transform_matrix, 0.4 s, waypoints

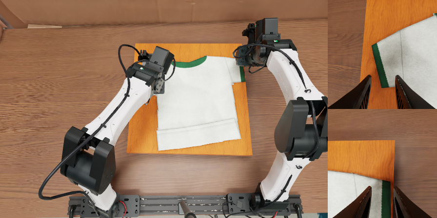R 507 -237 115, 45 12 -88, -1 -99 -13, 33. L 404 116 138, 42 18 -89, 3 -98 -19, 33. Camera 45 32 888, 33 3 -94, -2 -100 -4
right matrix: 0.892 -0.010 0.452 0.507 -0.069 -0.991 0.115 -0.237 0.447 -0.134 -0.884 0.115; gripper: 0.033
left matrix: 0.909 0.030 0.416 0.404 -0.051 -0.982 0.182 0.116 0.414 -0.187 -0.891 0.138; gripper: 0.033

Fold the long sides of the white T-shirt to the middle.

right matrix: 0.876 -0.051 0.479 0.503 -0.088 -0.995 0.055 -0.240 0.473 -0.090 -0.876 0.128
left matrix: 0.873 0.235 0.428 0.422 0.151 -0.963 0.221 0.123 0.464 -0.128 -0.876 0.132
